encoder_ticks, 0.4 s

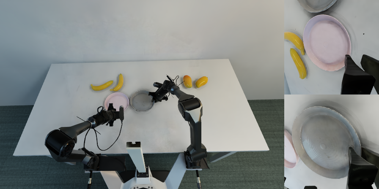R joints 17 122 -84 29 50 6, 402 -98 20, 5 38 -92, -12 -91 -39, 16. L joints -31 82 -35 34 25 31, 281 180 64, 50 -7 -86, -87 0 -50, 25. Camera -170 -26 995, 54 1 -84, -2 -100 -3
2242,3432,1090,2379,2622,2121,16,1690,2979,1648,2435,2329,2399,25

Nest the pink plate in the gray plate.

2207,3340,1131,2366,2617,2139,17,1709,3115,1583,2430,2326,2405,25
